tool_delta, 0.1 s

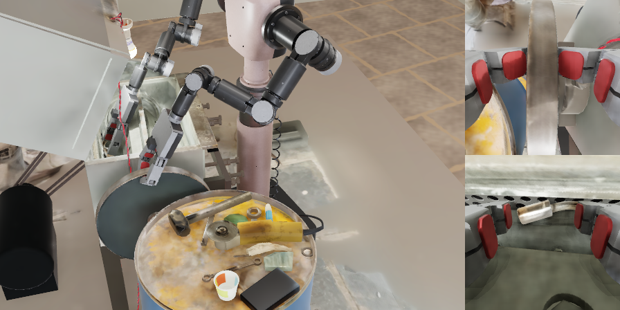R -525 1476 1977, -43 88 -20, -29 8 95, 100. L -313 1296 1539, -46 88 -12, -25 0 97, 12. Base. Head -10 60. Camera 1378, 0 61 79, 100 0 0

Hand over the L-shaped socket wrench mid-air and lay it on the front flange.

R501501503500500500499 L500500500500500500499 B500500500 E500500
